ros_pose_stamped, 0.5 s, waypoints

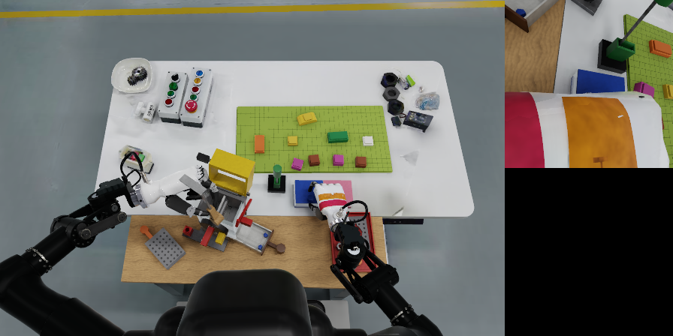R 438 -178 55, 24 65 -72, 93 5 36, 34, tips -71 109 181, -80 172 201, -69 120 145, -87 120 134, -108 124 127. L 309 83 321, -66 -73 -19, 70 -68 20, 16, tips -1 144 169, 5 186 182, 17 144 132, 32 153 122, 53 161 116. Camera 19 -29 1207, 41 2 -91, 2 -100 -2
right_pose: {position: {x: 0.4376, y: -0.1778, z: 0.0552}, orientation: {x: -0.591, y: -0.713, z: -0.355, w: 0.123}}
right_gripper: {position: 0.0341}
right_thumb: {thumb_x: -0.0711, thumb_y: 0.1094, thumb_z: 0.1814}
right_index: {index_x: -0.0802, index_y: 0.1720, index_z: 0.2007}
right_middle: {middle_x: -0.0692, middle_y: 0.1199, middle_z: 0.1446}
right_ring: {ring_x: -0.0872, ring_y: 0.1196, ring_z: 0.1343}
right_little: {little_x: -0.1080, little_y: 0.1243, little_z: 0.1266}
left_pose: {position: {x: 0.3092, y: 0.0834, z: 0.3214}, orientation: {x: 0.733, y: 0.239, z: -0.552, w: 0.318}}
left_gripper: {position: 0.0158}
left_thumb: {thumb_x: -0.0008, thumb_y: 0.1442, thumb_z: 0.1693}
left_index: {index_x: 0.0053, index_y: 0.1862, index_z: 0.1823}
left_middle: {middle_x: 0.0166, middle_y: 0.1437, middle_z: 0.1318}
left_ring: {ring_x: 0.0323, ring_y: 0.1527, ring_z: 0.1224}
left_little: {little_x: 0.0531, little_y: 0.1613, little_z: 0.1161}

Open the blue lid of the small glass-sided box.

right_pose: {position: {x: 0.4375, y: -0.1771, z: 0.0547}, orientation: {x: -0.592, y: -0.712, z: -0.356, w: 0.124}}
right_gripper: {position: 0.0400}
right_thumb: {thumb_x: -0.0710, thumb_y: 0.1099, thumb_z: 0.1813}
right_index: {index_x: -0.0801, index_y: 0.1712, index_z: 0.2006}
left_pose: {position: {x: 0.2975, y: 0.0612, z: 0.3354}, orientation: {x: 0.700, y: 0.191, z: -0.596, w: 0.343}}
left_gripper: {position: 0.0007}
left_index: {index_x: 0.0053, index_y: 0.1861, index_z: 0.1823}
left_ring: {ring_x: 0.0323, ring_y: 0.1527, ring_z: 0.1223}
